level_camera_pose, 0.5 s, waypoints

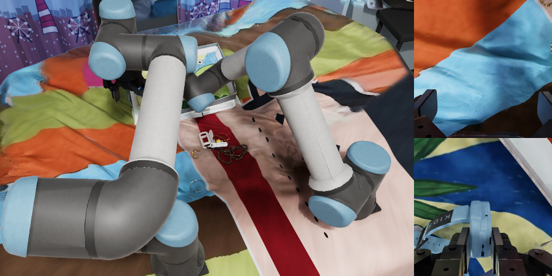R -190 1022 1078, -37 86 37, -47 17 -86, 17. L -202 778 803, -2 100 0, 94 2 -33, 85. Camera 1104, 0 76 66, 100 0 0
R452756520463586537453517414017 L449695451498600500594502467085

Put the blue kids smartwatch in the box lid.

R453757520464586537452517414031
